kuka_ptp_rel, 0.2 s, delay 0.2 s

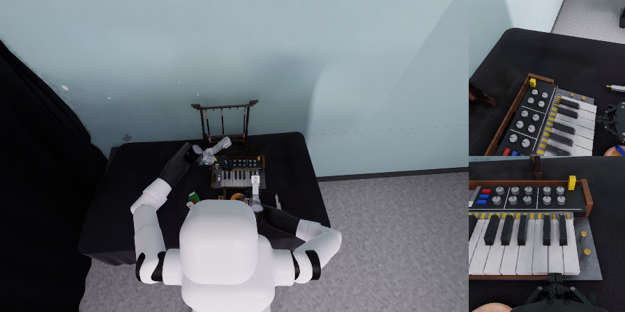R joints 33 37 -76 -102 72 1 -62, 476 -124 32, 84 -1 -55, -2 -100 -1, 1. L joints -63 24 63 -61 -28 32 -50, 567 2 133, 23 -67 -70, -95 -32 0, 29. Camera -148 -30 1257, 57 1 -82, -1 -100 -1

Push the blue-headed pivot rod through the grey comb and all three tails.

R: PTP_REL {A1 2.82, A2 -0.45, A3 1.87, A4 -1.51, A5 8.17, A6 8.02, A7 -2.59}
R: GRIP(20.6)
L: GRIP(29.5)
